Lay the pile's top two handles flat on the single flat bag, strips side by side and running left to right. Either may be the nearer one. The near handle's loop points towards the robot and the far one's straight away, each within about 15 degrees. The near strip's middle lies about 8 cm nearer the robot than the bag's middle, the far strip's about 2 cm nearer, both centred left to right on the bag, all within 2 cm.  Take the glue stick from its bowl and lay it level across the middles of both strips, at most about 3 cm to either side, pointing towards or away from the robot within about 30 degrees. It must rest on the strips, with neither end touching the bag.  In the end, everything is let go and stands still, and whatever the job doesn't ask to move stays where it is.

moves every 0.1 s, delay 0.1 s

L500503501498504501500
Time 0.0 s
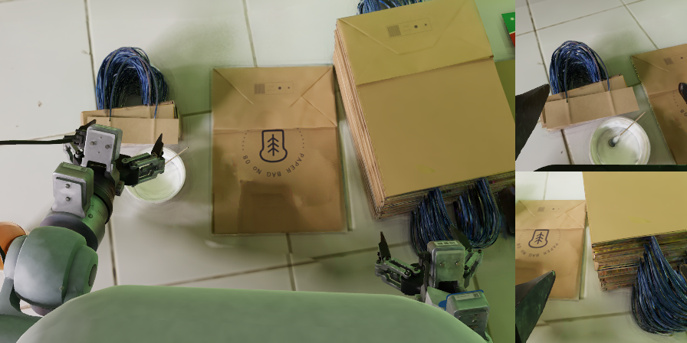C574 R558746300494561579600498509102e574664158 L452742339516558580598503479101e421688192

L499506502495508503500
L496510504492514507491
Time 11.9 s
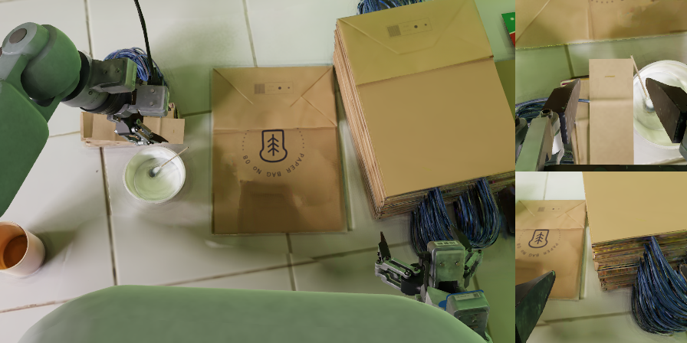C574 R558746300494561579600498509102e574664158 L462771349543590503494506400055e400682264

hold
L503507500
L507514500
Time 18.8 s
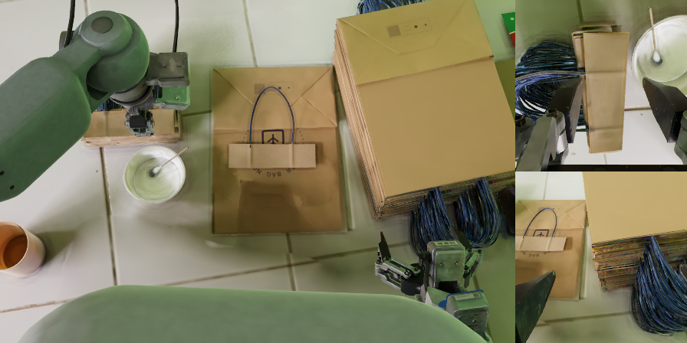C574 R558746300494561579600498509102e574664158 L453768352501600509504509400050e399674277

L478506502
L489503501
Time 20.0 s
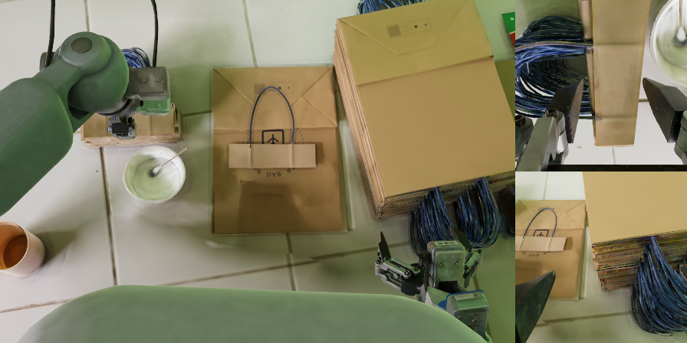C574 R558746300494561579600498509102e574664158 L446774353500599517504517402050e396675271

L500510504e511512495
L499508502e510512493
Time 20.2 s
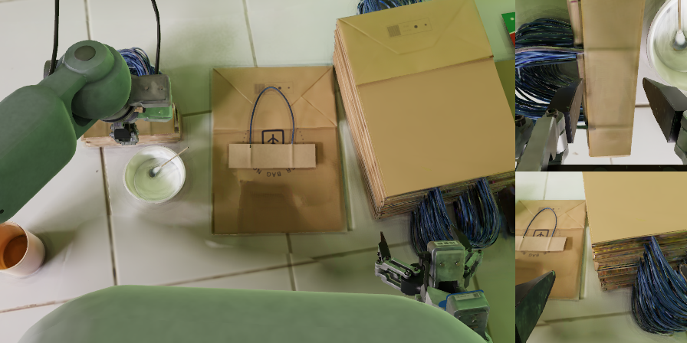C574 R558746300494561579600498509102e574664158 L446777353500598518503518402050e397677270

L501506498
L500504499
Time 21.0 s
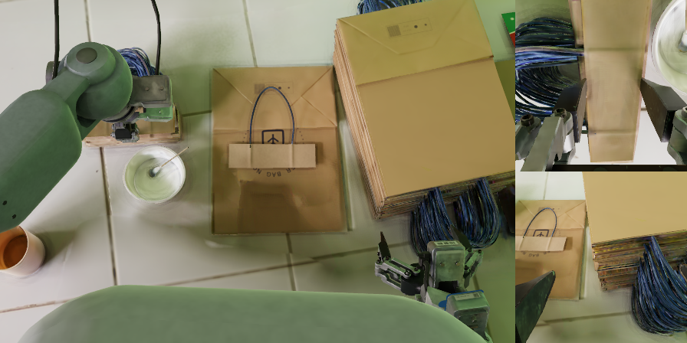C574 R558746300494561579600498509102e574664158 L447779353500598517504517402043e400681268

L500500500500500500488
L500499501500500500488
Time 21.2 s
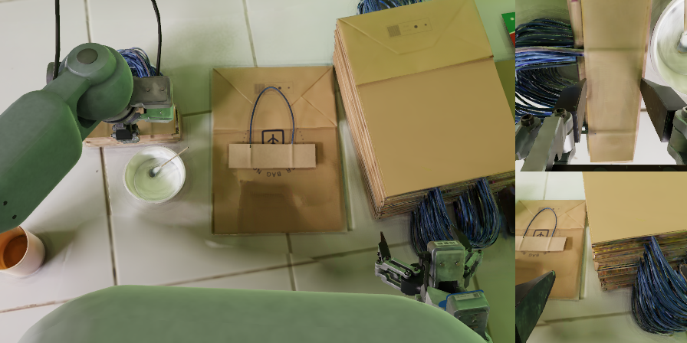C574 R558746300494561579600498509102e574664158 L447779353500598517504517402043e400681268

L499497500
L500494500
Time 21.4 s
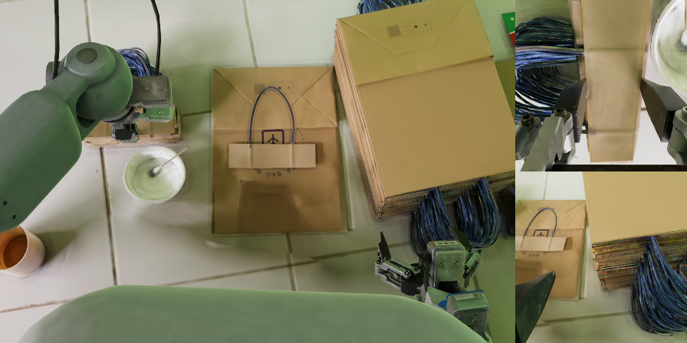C574 R558746300494561579600498509102e574664158 L446779353500598517504517402043e400681268

L501491500
L500488501
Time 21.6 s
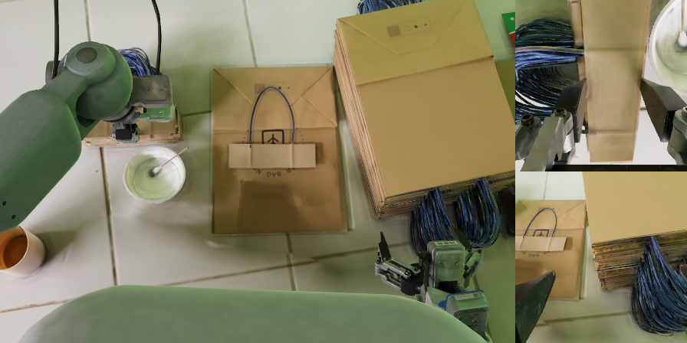C574 R558746300494561579600498509102e574664158 L447778353501599517504517402043e400681267

L500492502e503504496
L500496503e504505495
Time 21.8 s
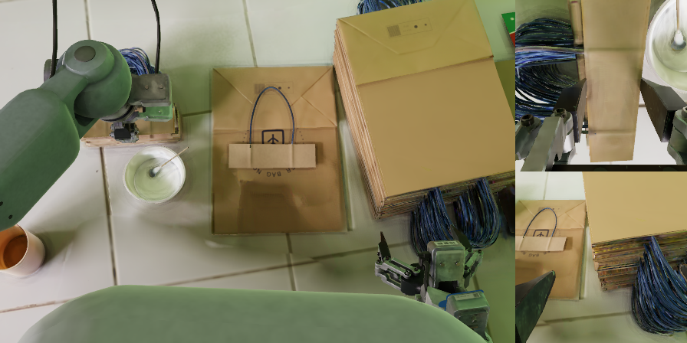C574 R558746300494561579600498509102e574664158 L446776353500599517504517402043e399680267

L502500499
hold
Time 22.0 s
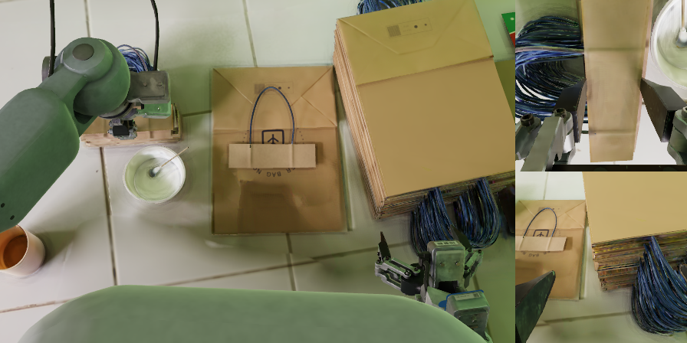C574 R558746300494561579600498509102e574664158 L446775353500598517504517402043e400681267

hold
hold
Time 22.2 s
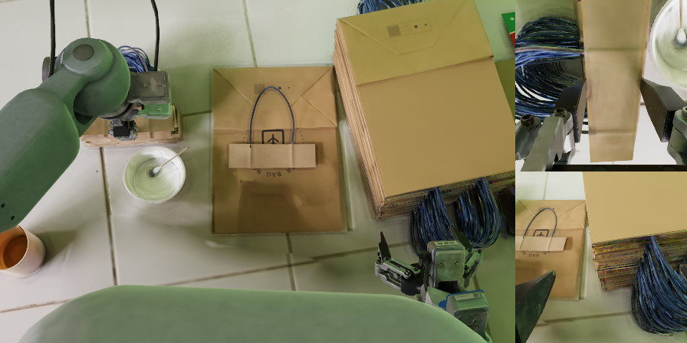C574 R558746300494561579600498509102e574664158 L446775353500598517504517402043e400681266

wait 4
L502490499500503500490
L504480498500506500490
L510476498500517500490
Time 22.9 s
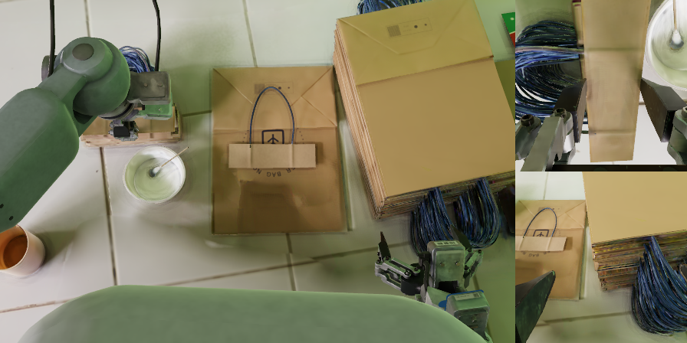C574 R558746300494561579600498509102e574664158 L447773352501599517501517401043e399681267

L516478495499526500490
L519488493499530501490
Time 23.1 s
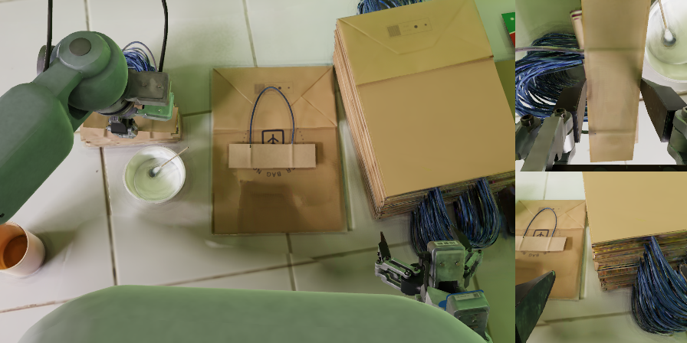C574 R558746300494561579600498509102e574664158 L450769352504599516487516402043e397678268

L519497493500532501490
L519501491499533501490
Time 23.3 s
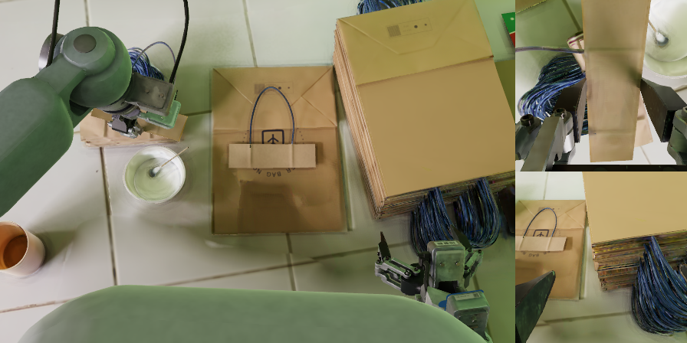C574 R558746300494561579600498509102e574664158 L454767350507599514464516408043e396676270

L518502492499533501490
L518501493500533501490
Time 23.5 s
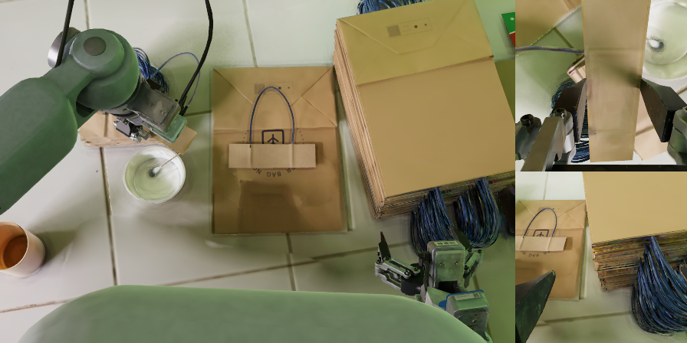C574 R558746300494561579600498509102e574664158 L459767348510599511442515420043e395675272

L517502492500532502490e501488518
L519502492499533502490e503488520
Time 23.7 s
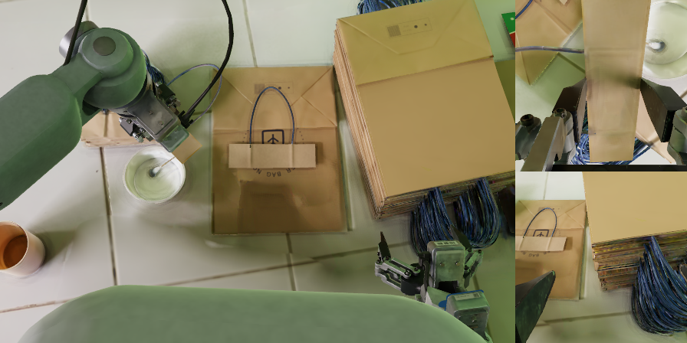C574 R558746300494561579600498509102e574664158 L463767347511599508424514436043e396673275

L518502493499533502490
L518502493500532501490
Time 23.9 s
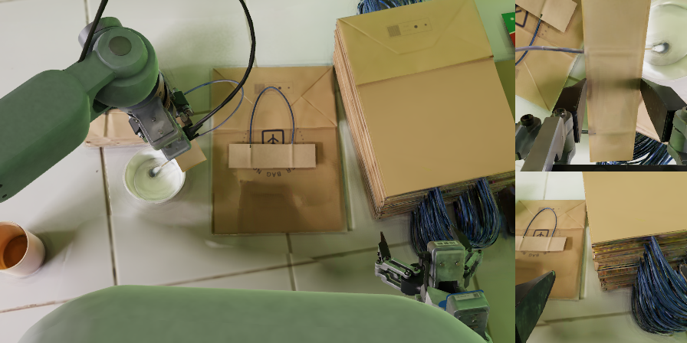C574 R558746300494561579600498509102e574664158 L467767345512599505411513457043e397671278

L519502492500533501490
L518502492500533502490
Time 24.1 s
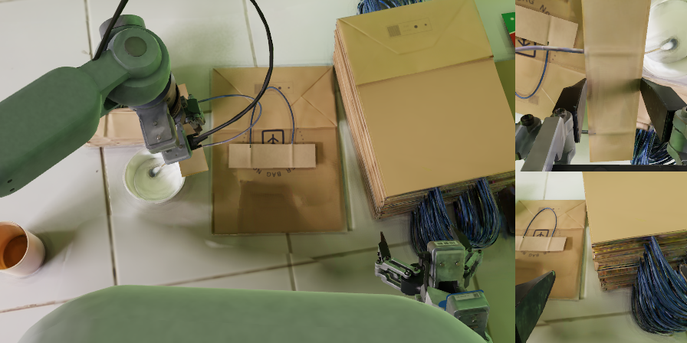C574 R558746300494561579600498509102e574664158 L471768343512599502403512480043e398670282

L519502492500532502490
L518502492500532501490e509470535
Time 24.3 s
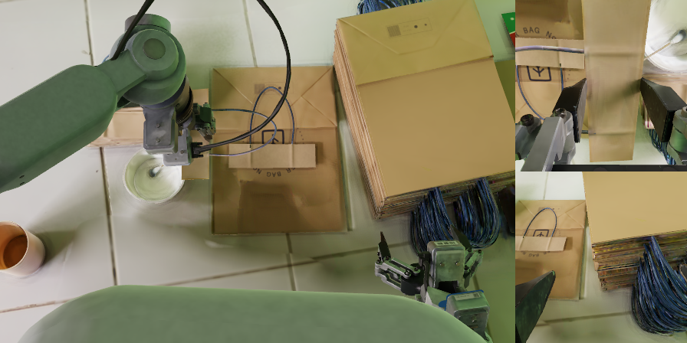C574 R558746300494561579600498509102e574664158 L476768341511599499401511504043e401668285

L519502492500533501490e513440555
L511502495502534504490
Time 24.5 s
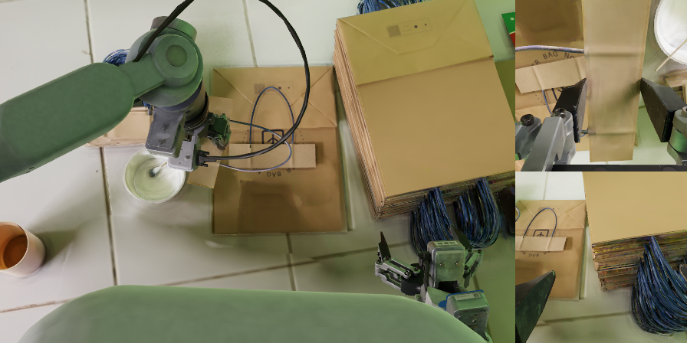C574 R558746300494561579600498509102e574664158 L482768338512599496405513527043e403661293

L509502496502534504490
L511503493501534503490e544444542
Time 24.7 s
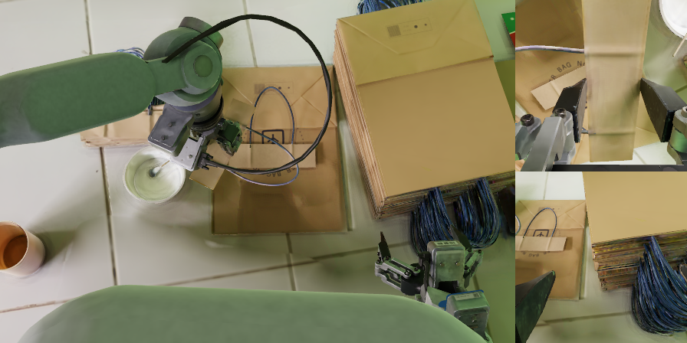C574 R558746300494561579600498509102e574664158 L487769336510599494414512550043e409649304

L510502497502534504490
L511505497502533503490
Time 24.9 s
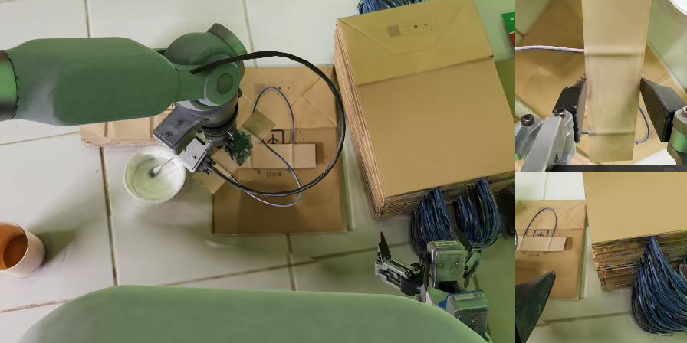C574 R558746300494561579600498509102e574664158 L491769334507599493430510571043e418639312

L514510493502532502490
L517521491502532502490e552489512
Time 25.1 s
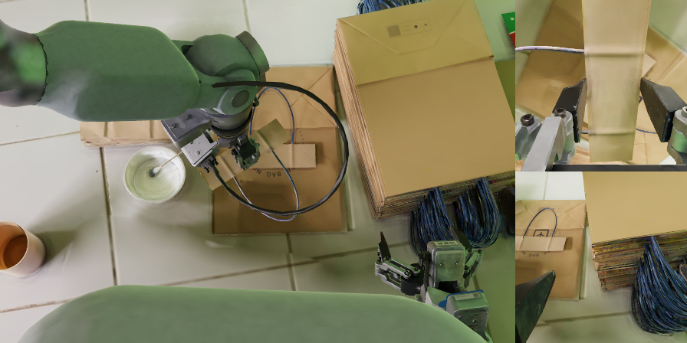C574 R558746300494561579600498509102e574664158 L494770333504600493449508586043e427635316

L521529491501532501490e560496509
L516536495501529502490
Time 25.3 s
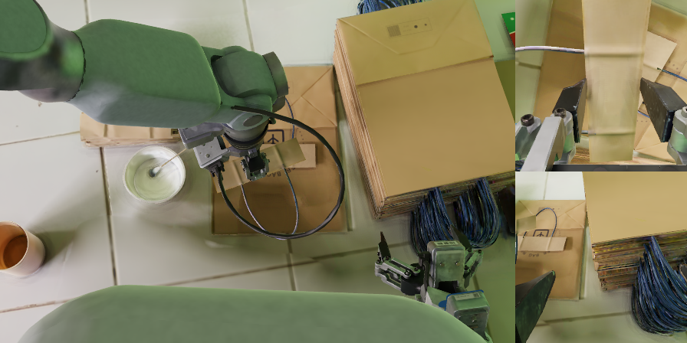C574 R558746300494561579600498509102e574664158 L500775329503600493472508596043e437634318

L512540498502524502490
L507539498501515501490
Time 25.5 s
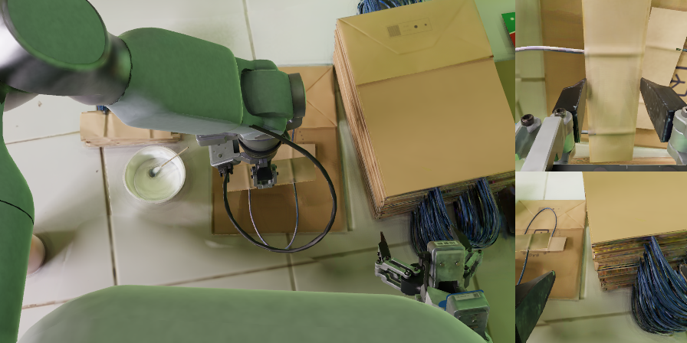C574 R558746300494561579600498509102e574664158 L504782328501600494492506599043e447636318

L502535499500506501490
L496526505e502526491
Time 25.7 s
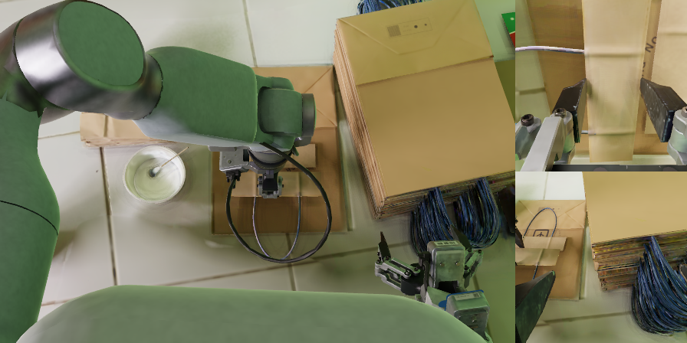C574 R558746300494561579600498509102e574664158 L506790327500600494502506600043e453641316

L498518503
L501508502500499499514
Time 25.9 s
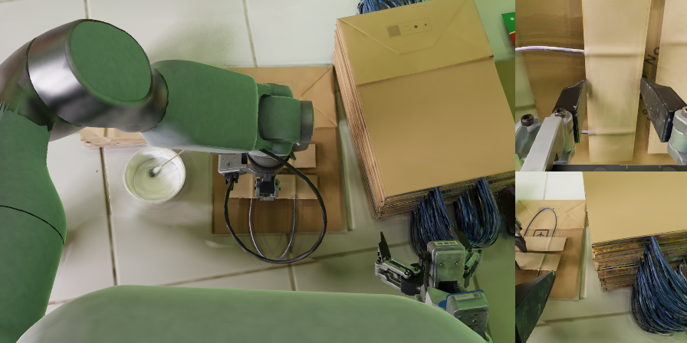C574 R558746300494561579600498509102e574664158 L505795327499600494503506600043e454646314

L499503503501500500511
L499500502501500500508
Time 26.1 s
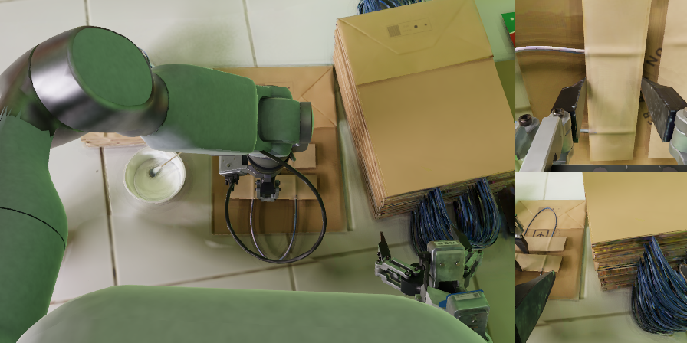C574 R558746300494561579600498509102e574664158 L505796327499600494502506600049e454647314

hold
hold
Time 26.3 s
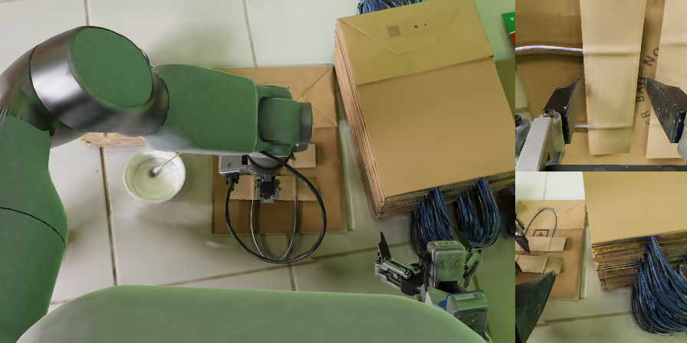C574 R558746300494561579600498509102e574664158 L505796327499600495502505600053e454647314

hold
hold
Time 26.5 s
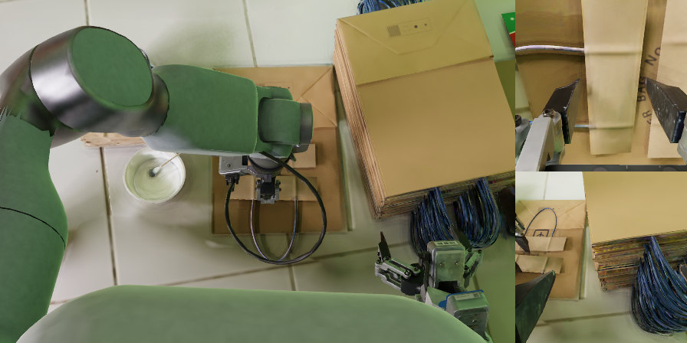C574 R558746300494561579600498509102e574664158 L505796327499600495502505600053e454647314

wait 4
L500491500
L500482500
L493469502501496498500
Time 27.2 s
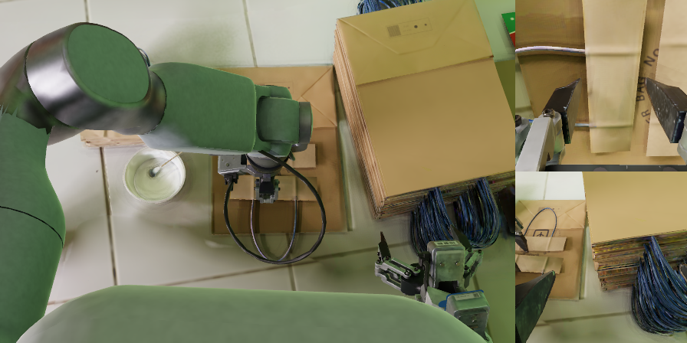C574 R558746300494561579600498509102e574664158 L505794328499600495502505600053e452645315

L485461502503493497500
L468461503507487494490
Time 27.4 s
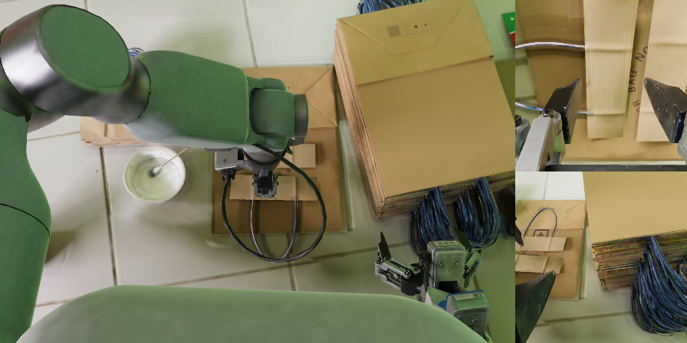C574 R558746300494561579600498509102e574664158 L502787329501600497498503600053e446641316

L461465501510482491490e421479494
L451478498512479491483
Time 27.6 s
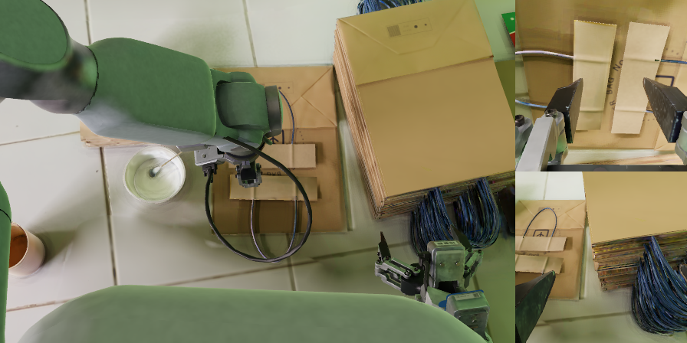C574 R558746300494561579600498509102e574664158 L495780333505600505486496599048e433635316

L452487498514478491489
L455496496512480494487
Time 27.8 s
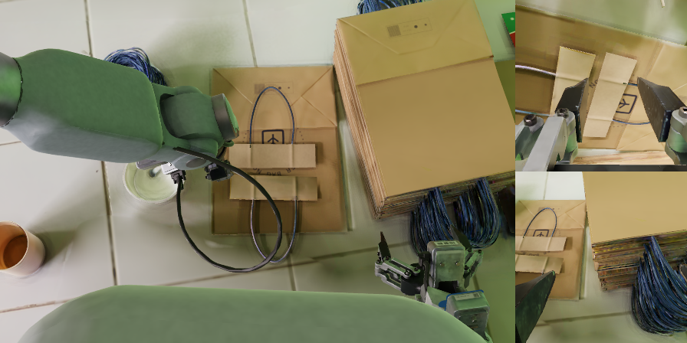C574 R558746300494561579600498509102e574664158 L484775335510598518469486594038e416634312

L457500496511482496491e460508477
L468504499509487497493e475508483
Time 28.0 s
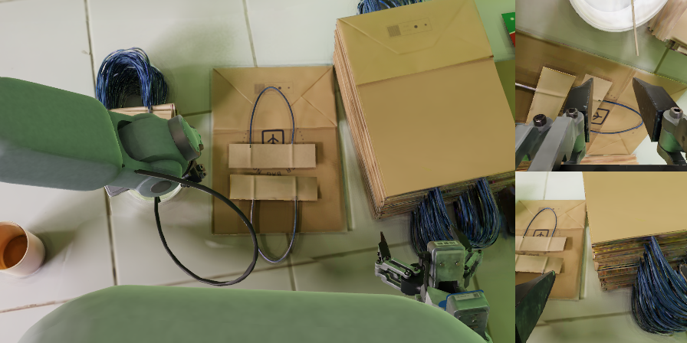C574 R558746300494561579600498509102e574664158 L474774336510595529455478587031e405635307

L471510497506491498500
L479511498504494499500
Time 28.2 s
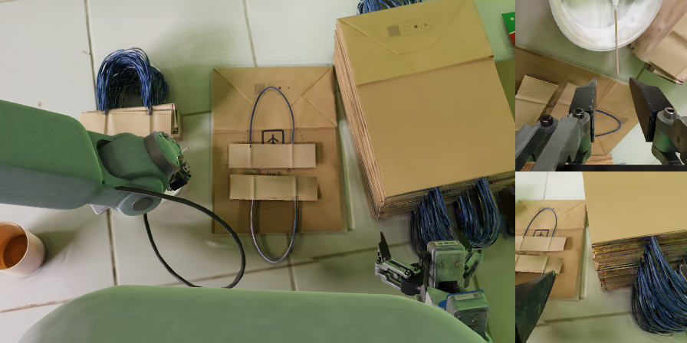C574 R558746300494561579600498509102e574664158 L467775337510593536447474581027e400637304

L484511498503496500500
L492506500
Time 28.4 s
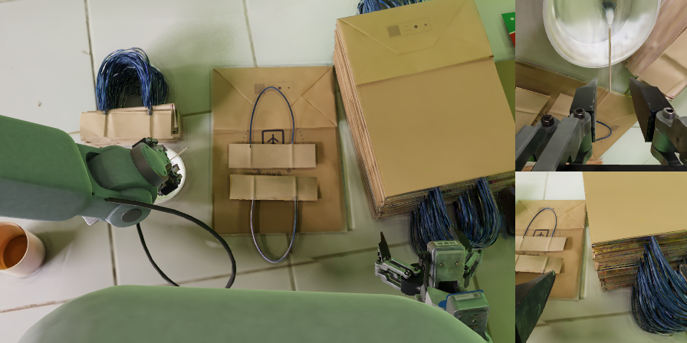C574 R558746300494561579600498509102e574664158 L464777336509592539444472578027e398639302

L496503499
hold
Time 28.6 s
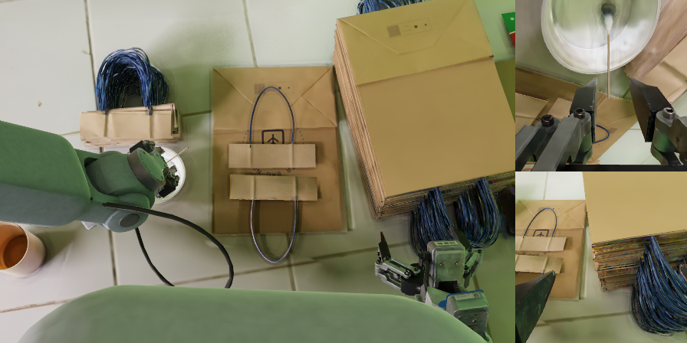C574 R558746300494561579600498509102e574664158 L463778336508591540443472577027e398640301

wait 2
L505506505498499503500
L511512511496498506500
